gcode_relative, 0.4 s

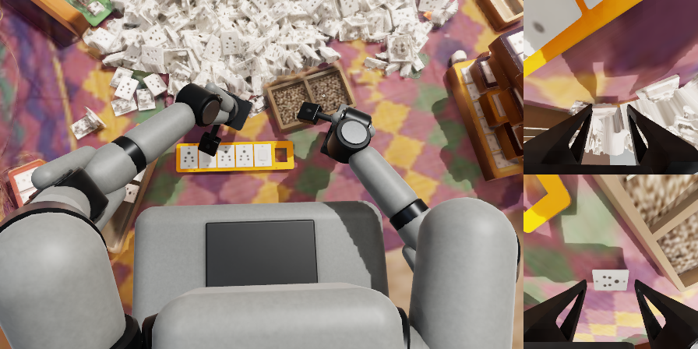R 352 -196 31, -1 -1 -100, 90 -44 -1, 74. L 448 57 26, 40 -9 -91, 43 90 10, 54. Camera 86 21 939, 21 -4 -98, -3 -100 3

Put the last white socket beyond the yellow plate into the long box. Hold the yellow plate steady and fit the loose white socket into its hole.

T1 G91 G1 X0.5 Y-0.5 Z-5.9 A-0.1 B-0.1 C0.0 S34.1
T2 G91 G1 X6.7 Y-0.7 Z-5.2 A-0.3 B-0.4 C0.5 S13.3
